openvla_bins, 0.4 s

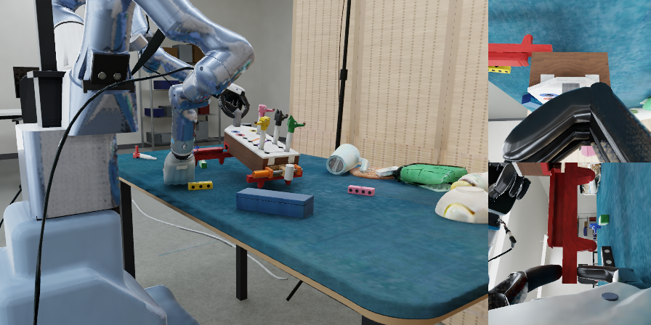R -168 -11 1210, 7 -33 94, -4 94 33, 14, tips -5 99 111, -22 109 141, -25 79 89, -39 79 74, -58 82 68. L -23 -138 1298, 33 81 -48, 89 -9 45, 18, tips 2 98 117, 24 114 143, 24 77 86, 39 75 74, 56 75 66. Camera 266, 0 -98 -18

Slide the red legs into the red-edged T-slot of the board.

136 124 131 129 127 131 0 128 128 128 128 128 128 128 128 128 128 128 128 128 128 128 128 128 128 128 128 128 0 128 128 128 128 128 128 128 128 128 128 128 128 128 128 128
